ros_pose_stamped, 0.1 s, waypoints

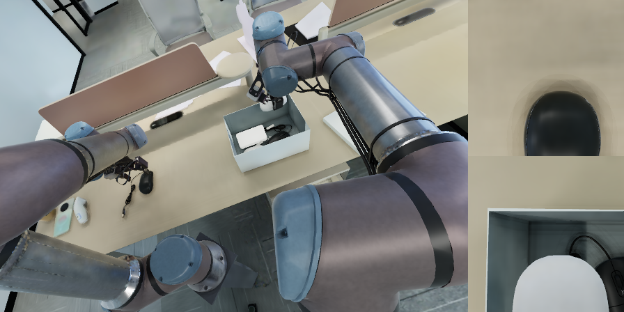R 598 296 439, 14 14 -98, -70 -68 -20, 58. L 144 729 326, 0 -1 -100, -69 72 0, 82. Camera 88 -1 1012, 35 45 -82, 49 -84 -25
right_pose: {position: {x: 0.5981, y: 0.2958, z: 0.4391}, orientation: {x: -0.917, y: 0.387, z: -0.039, w: 0.092}}
right_gripper: {position: 0.0579}
left_pose: {position: {x: 0.1439, y: 0.7289, z: 0.3259}, orientation: {x: 0.372, y: -0.928, z: 0.002, w: 0.001}}
left_gripper: {position: 0.0817}

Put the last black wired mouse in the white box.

right_pose: {position: {x: 0.5984, y: 0.2950, z: 0.4246}, orientation: {x: -0.915, y: 0.391, z: -0.042, w: 0.094}}
right_gripper: {position: 0.0183}
left_pose: {position: {x: 0.1439, y: 0.7289, z: 0.3109}, orientation: {x: 0.374, y: -0.928, z: 0.002, w: 0.001}}
left_gripper: {position: 0.0818}
